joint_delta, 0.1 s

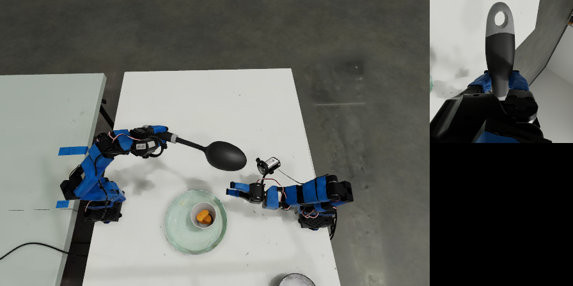R joints 7 -29 78 -54 3, 15 -67 168, 6 100 8, 0 8 -100, 54. L joints -38 -33 2 66 30, 147 134 235, 49 -66 -57, 68 -12 72, 28. Camera -198 -32 844, 47 2 -88, 4 -100 -1

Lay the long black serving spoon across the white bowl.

R500502500498500501 L547500549398463472
